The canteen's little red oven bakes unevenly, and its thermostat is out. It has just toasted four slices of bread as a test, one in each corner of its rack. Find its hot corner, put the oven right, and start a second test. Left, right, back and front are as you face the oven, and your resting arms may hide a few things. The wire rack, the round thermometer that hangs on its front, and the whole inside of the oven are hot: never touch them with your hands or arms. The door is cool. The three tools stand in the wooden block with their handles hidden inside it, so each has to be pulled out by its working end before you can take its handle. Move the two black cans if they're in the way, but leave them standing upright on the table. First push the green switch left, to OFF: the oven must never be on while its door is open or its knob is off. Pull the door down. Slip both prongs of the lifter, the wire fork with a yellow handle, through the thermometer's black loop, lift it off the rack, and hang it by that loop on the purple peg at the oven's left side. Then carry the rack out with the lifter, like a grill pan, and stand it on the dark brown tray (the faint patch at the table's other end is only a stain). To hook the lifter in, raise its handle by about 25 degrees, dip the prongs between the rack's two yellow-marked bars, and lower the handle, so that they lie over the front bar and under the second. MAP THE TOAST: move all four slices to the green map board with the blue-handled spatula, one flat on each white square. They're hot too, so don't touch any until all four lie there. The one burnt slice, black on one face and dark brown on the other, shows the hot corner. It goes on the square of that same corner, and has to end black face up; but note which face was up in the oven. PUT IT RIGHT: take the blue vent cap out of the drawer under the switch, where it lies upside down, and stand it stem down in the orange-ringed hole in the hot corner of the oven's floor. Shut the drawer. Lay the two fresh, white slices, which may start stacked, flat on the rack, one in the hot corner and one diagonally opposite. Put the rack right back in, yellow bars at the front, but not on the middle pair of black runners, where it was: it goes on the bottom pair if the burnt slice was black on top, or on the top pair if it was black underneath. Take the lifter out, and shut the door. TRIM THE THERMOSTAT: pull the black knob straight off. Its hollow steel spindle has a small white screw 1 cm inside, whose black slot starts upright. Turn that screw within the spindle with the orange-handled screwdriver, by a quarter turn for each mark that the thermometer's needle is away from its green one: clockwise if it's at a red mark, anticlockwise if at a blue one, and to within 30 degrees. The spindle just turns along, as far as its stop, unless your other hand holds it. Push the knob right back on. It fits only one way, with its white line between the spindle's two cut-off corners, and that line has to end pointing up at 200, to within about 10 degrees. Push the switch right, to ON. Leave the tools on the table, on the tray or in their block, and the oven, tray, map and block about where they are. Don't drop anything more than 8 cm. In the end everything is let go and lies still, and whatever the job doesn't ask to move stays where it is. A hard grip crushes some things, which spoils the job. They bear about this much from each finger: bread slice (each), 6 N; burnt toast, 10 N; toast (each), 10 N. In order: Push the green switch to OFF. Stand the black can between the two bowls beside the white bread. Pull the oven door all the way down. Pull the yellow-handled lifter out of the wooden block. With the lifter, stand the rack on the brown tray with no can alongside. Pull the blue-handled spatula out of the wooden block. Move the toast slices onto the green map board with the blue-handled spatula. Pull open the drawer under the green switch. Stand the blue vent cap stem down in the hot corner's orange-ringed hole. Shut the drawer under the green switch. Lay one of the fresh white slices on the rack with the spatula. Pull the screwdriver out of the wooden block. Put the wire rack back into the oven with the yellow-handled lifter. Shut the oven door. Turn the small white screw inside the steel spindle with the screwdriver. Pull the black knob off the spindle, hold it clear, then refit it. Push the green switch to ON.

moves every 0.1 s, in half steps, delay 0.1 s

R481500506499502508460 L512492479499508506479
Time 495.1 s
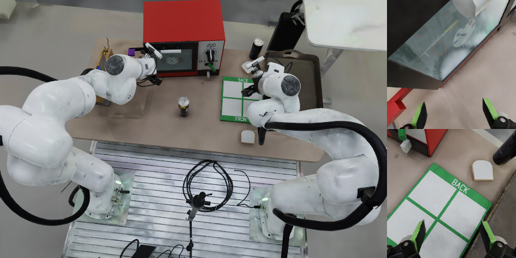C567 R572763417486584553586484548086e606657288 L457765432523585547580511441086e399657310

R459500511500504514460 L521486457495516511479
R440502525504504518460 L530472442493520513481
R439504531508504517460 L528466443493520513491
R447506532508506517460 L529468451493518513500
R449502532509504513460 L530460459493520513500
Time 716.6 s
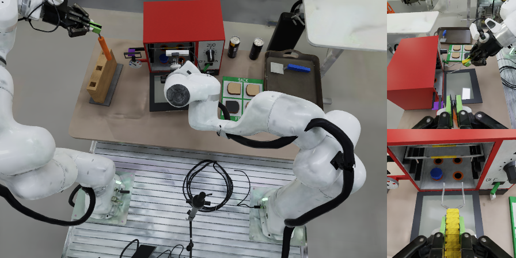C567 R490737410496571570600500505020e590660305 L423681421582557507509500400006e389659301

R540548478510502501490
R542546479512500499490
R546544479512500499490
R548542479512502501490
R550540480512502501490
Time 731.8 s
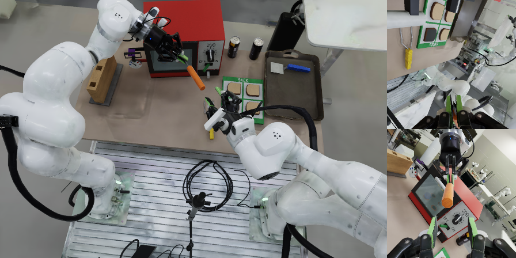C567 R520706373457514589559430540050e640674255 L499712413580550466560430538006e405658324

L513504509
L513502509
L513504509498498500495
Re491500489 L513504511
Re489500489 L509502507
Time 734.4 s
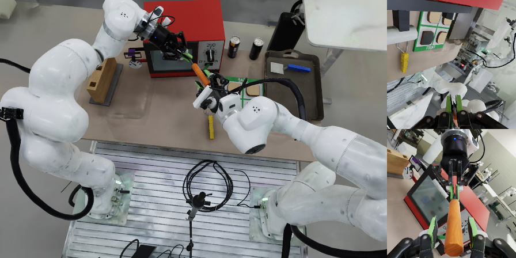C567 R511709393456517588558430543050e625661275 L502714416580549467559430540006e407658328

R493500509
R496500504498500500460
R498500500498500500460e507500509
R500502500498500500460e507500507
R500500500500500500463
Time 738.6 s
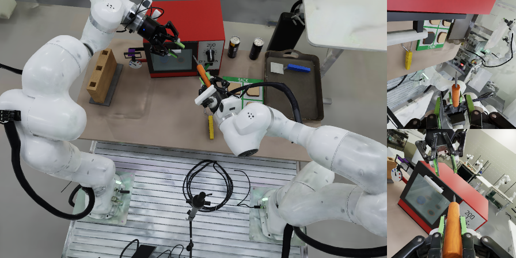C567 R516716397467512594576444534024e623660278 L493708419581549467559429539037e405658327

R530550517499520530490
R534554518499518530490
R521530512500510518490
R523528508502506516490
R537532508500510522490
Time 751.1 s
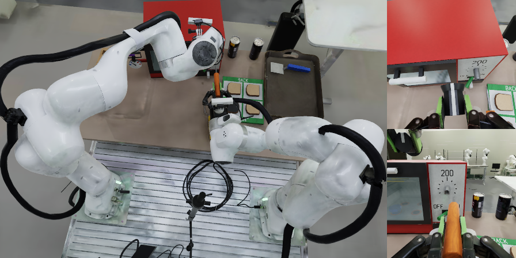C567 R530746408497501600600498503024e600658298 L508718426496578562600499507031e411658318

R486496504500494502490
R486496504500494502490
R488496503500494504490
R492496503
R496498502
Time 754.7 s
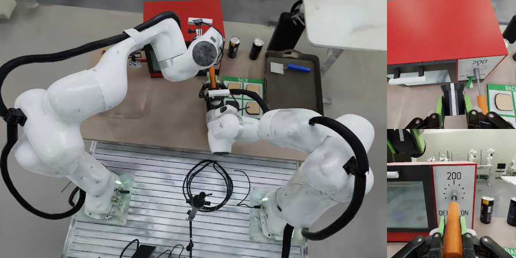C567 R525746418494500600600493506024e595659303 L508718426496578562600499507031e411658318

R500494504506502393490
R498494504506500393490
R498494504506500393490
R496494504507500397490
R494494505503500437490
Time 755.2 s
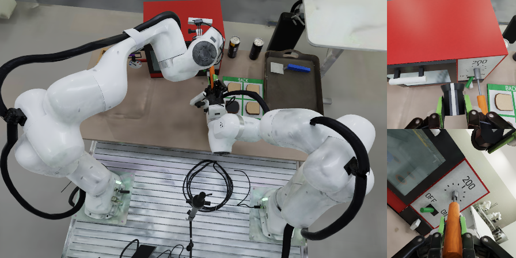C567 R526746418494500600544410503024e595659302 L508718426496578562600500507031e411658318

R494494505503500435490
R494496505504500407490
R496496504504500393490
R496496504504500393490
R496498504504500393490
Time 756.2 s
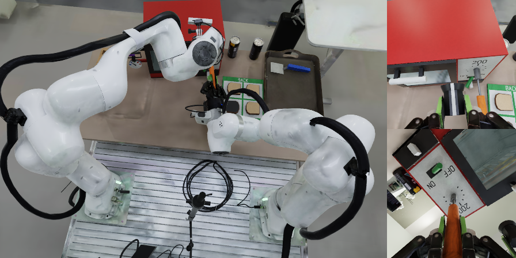C567 R525746418493501600409459494024e595659302 L508718426496578562600500507031e411658318

R501496506507502395490
R501496506506502393490
R501494506506500393490
R501494506506500393490
R500494504508500392490
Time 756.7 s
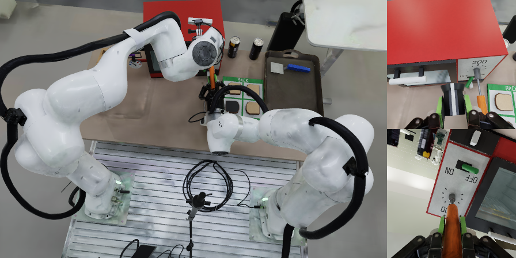C567 R526746418494501600415552494024e595659303 L508718426496578562600500507031e411658318

R500494504505500437490
R498494504502500482490
R498494504
R498494504
R498494504
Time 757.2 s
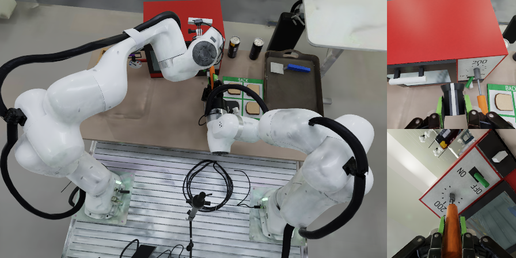C567 R526746418494501600433574495024e595659303 L508718426496578562600500507031e411658318

R498494504
R498494504
R498494504
R498494504
R498494504
R498494504
R498494504
R498494504
R498494504499502542490
R498494504497502583490
R500496504496500595490
R503496506496500595490
R503498506494500595490
R503498506494502595490
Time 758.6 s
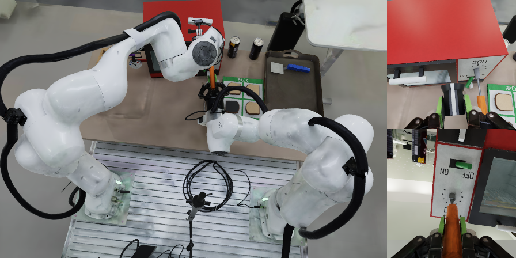C567 R525745418494500600400498494024e595659303 L508718426496578562600500507031e411658318

R505498506494502595490
R505500506494502595490
R505500506494502595490
R507500505494500595490
R507502505494500593490
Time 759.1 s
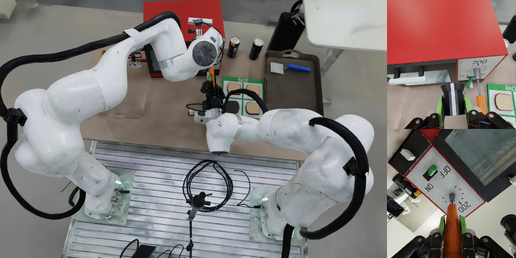C567 R525745418494500600440420496024e595659302 L508718426496578562600500507031e411658318

R507502505494500593490
R505502506492502595490
R505500506492502595490
R505500491495502549490
R508502479500500502490
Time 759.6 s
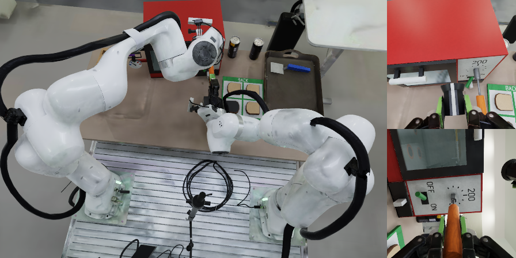C567 R525745418494500600511401501024e596659302 L508718426496578562600500507031e411658318

R508502465501500488490
R507500457501500488490
R531498470499502494490
R557498486
R578498491
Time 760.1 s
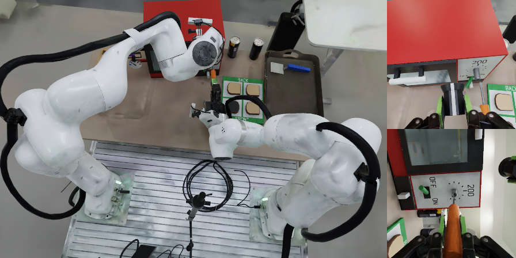C567 R531745412495501600504400501024e601658298 L508718426496578562600500507031e411658318

R575498490
R559498489
R551500490e549502487
R544500493e545504489
R541500491
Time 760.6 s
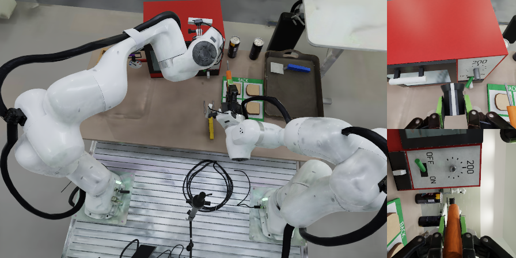C567 R546745411495501600504400501024e612658293 L508718426496578562600500507031e411658318

R533498492
R525498493
R521500494
R517500494
R515500494
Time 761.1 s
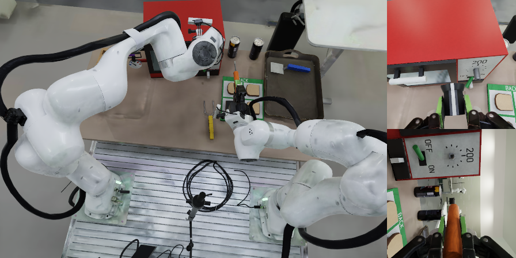C567 R553745410494501600504400501024e618658290 L508718426496578562600500507031e411658318

R515498494
R515500494
R515500494
R510500495
R504500496
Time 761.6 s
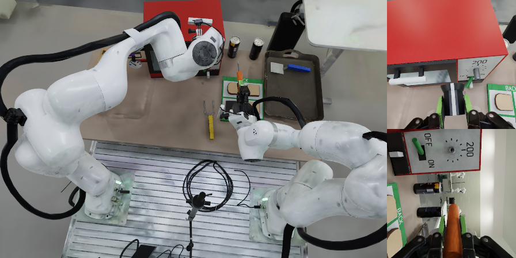C567 R556745410494501600504400501024e621659289 L508718426496578562600500507031e411658318

R500500496
R500500496
R500500496
R500500496
R500500496
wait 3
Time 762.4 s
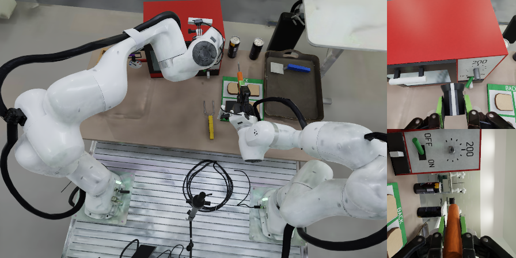C567 R556745410494501600504400501024e621659289 L508718426496578562600500507031e411658318

hold
R505504508501506508490
R508506515502512516490
R507514525502516522490
R507516531503518528490
R512516533503520530490
R514516533503522530490
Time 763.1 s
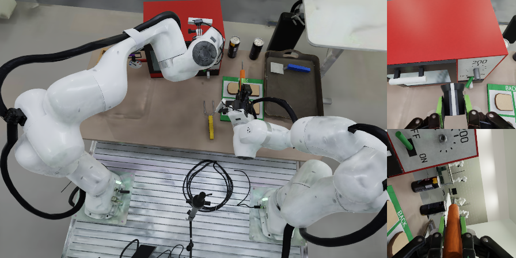C567 R559747414507499600523403497024e613658295 L508718426496578562600500507031e411658318

R514516533504522532490
R514518533504520532490
R515518530501520530490
R519516528501520530490
R521514526503520530490
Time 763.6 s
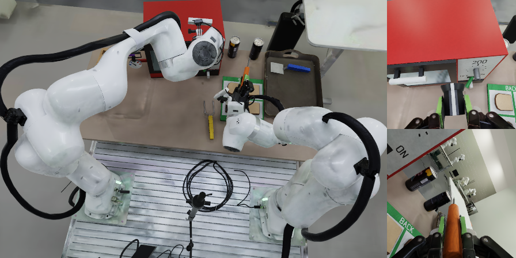C567 R563751422526501597548413488024e601658303 L508718426496578562600500507031e411658318

R525518525504520532490
R529518525504520532490
R529518523503520530490
R536518520503520530490
R538518518504520532490
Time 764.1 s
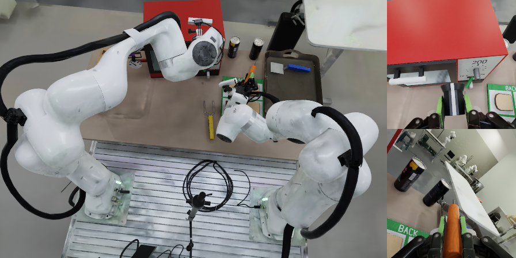C567 R572755427543508590568432473024e596659307 L508718426496578562600500507031e412658319

R546516513504520532490 L514518502
R551516510504520532490 L529538505
R553516504505516528490 L543556509502500502490
R551514502505514524490 L545558511
R544512499502512520490 L541548508
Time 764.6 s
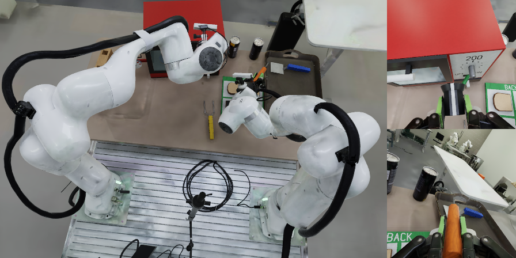C567 R585758429554518582578453459024e598659308 L515728426495578562600501507031e416659324

R552512494502512522490 L541550508504500500490
R561512491505512524490 L542552512
R563512489502512522490 L541552510
R559512491502510520490 L528540513
R561514491504510522490 L516530516504500500490
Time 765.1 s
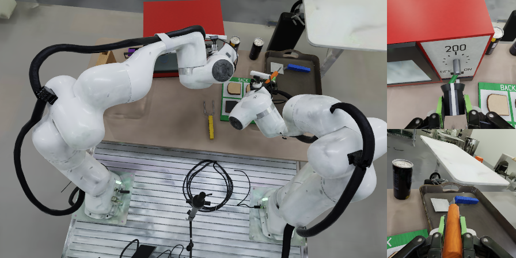C567 R599761427559527576580470449024e605659305 L524741428495578563600501507031e424662332

R567518489504510522490 L512530515
R566518493503512524490 L508532519
R566518495501514526490 L505528524
R552516498500510520490 L500518520
R547518503500510520490 L503510510
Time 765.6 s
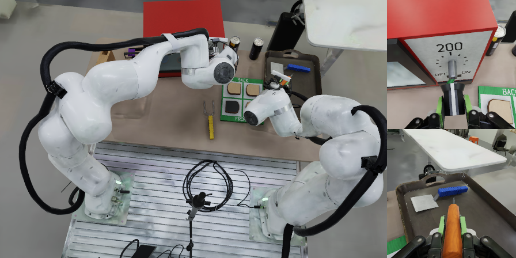C567 R616766425561538570578487439024e611658303 L525748433495577564600501507031e426664336

R545524505503514526490
R541532508500512522490
R527534509500506514490
R507534507501502506490
R505534506
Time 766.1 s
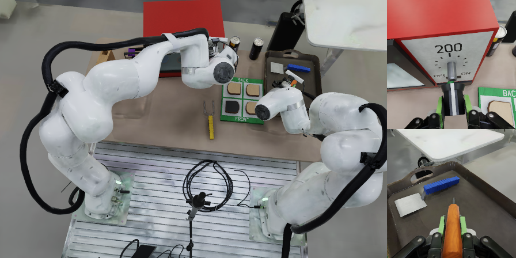C567 R623773425559547565574499433024e611659305 L525748433496577564600500507031e427665337

R502532504
R502534504
R500534504
R500538504
R500536504
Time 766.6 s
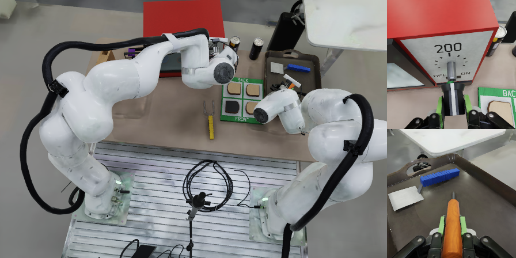C567 R623781425560547565574499433024e605660311 L526748433496577564600500507031e427665337

R502534504
R502520504500500502520
R500508502500500502520
R500500502500500500520
R502500502500500500512
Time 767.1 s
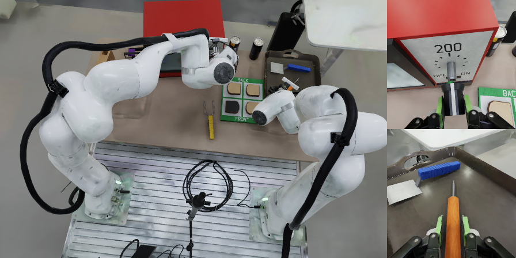C567 R623785425559547565574500433041e602661315 L526748433496577564600500507031e427665337

hold
hold
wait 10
R498476496
R495454492
R493430487
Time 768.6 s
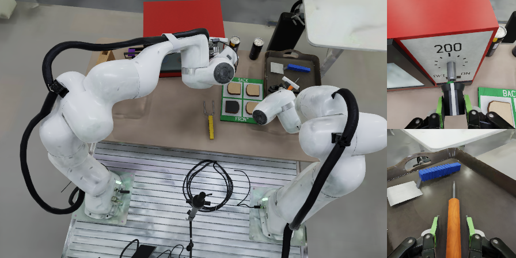C567 R623781426559547566574500433044e605660312 L526748433496577564600500507031e427665337

R492428483
R493438487
R493444487
R494452487
R495454489e548504461
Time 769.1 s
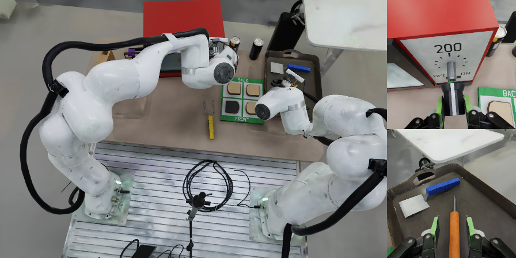C567 R621765424559547566574500433044e617659299 L526748433496577564600500507031e427665337

R497464488e541506469
R495474490
R497480492
R497484494
R499484494
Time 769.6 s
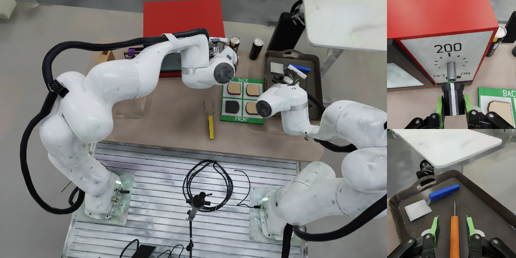C567 R620758423559547566574500433044e624659292 L526748433496577564600500507031e427665337

R499484492
R499484492
R497486492
R499490494
R499496494
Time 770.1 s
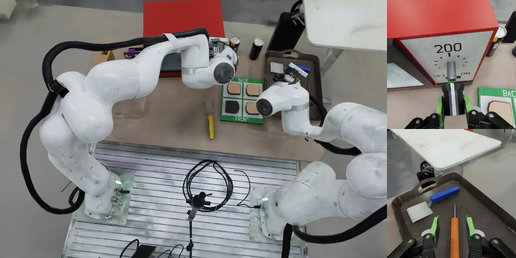C567 R620755422559547566574500433044e626660290 L526748433496577564600500507031e427665337

R501498494
R499500494
R500500496
R500500496
R500500496
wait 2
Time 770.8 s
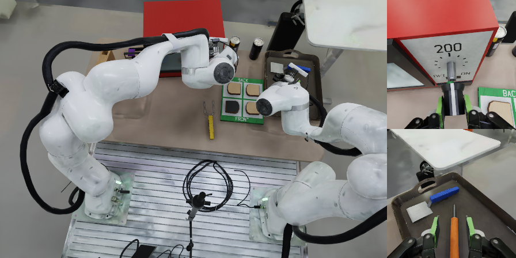C567 R620755422559547565574500433044e626660290 L526748433496577564600500507031e427665337

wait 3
L499500506
L499500512500500498490
L500500516
L500500514
L499500508
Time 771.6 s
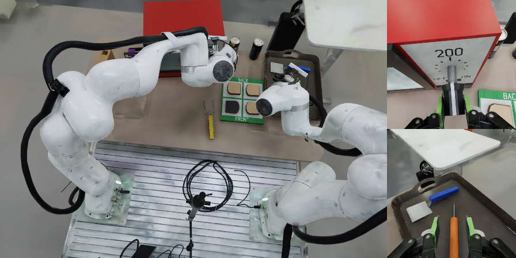C567 R620755421559547565574500433044e626660290 L525748436496577564600500507031e427665338

L501500508
L499500512
L499500512
L499500506
hold
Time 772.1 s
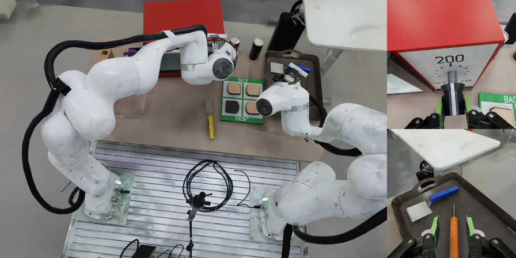C567 R620755421559547565574500433044e626660290 L525748438496577564600499507031e428666339

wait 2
L499500510
L498500518
L500500518
L500500516
L500498514
L500498514
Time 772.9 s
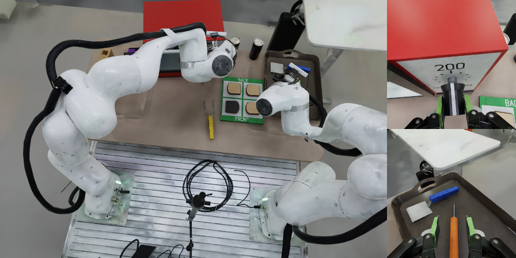C567 R620755421559547565574500433044e626660290 L525748441496577564600499507031e428666341

L500500514
L500498514
L498498518
L500500518
L499500510
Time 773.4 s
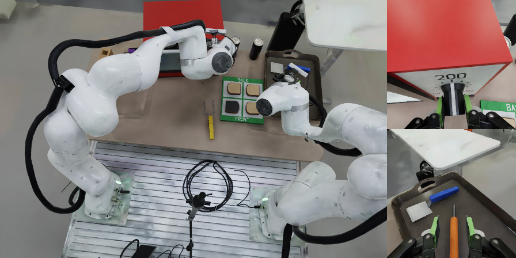C567 R620755421559547565574500433044e626660290 L525748444496577564600499507031e429667342

L499500508
L499500508
L499500508
L499500508
L499500508
L499500508
L499500508
L499500508
L499500508
L499500508
L499500508
L499500508
L500500504
L500500502
L500500502500500500524
L500500502500500500524
L500500502500500500524
L502502500500502500516
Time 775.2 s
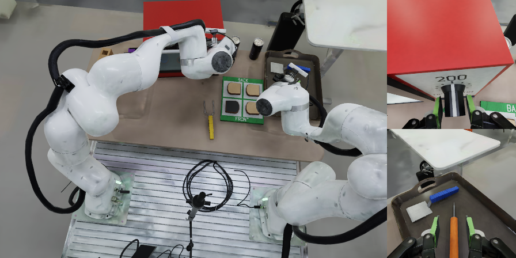C567 R620755421559547565574500433044e626660290 L525748444496577564600500507048e429667342

L502500498500502500507
hold
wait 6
L500478480
L502456462
L501442452
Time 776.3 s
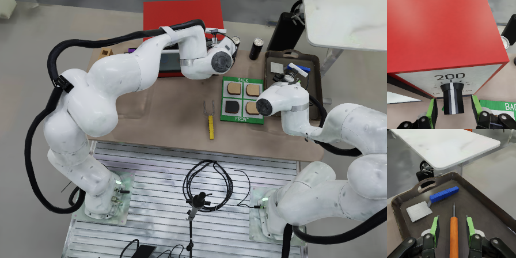C567 R620755421559547565574500433044e626660290 L525744441497577564600499506055e428666340

L499450456
L500480478
L499496494
L500506502
hold
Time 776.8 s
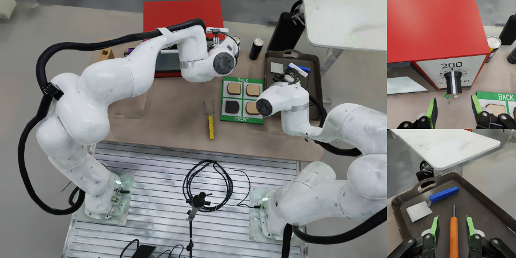C567 R620755421559547565574500433044e626660290 L525737435496577564600500506055e425663335

hold
hold
L487520495502492500460
L474542487504484500460
L466560480506480501460
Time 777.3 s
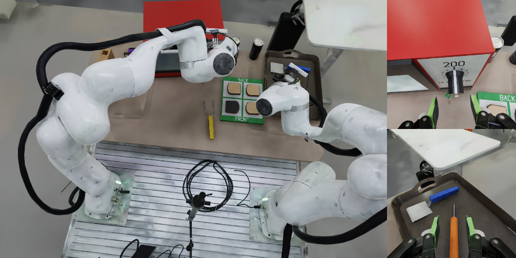C567 R620755421559547565574500433044e626660290 L522741434493576564599499512042e425663335

L463556478506478501460
L470540487504484502468
L473544491504486504478
L469552493506482501488
L475546493506486501500
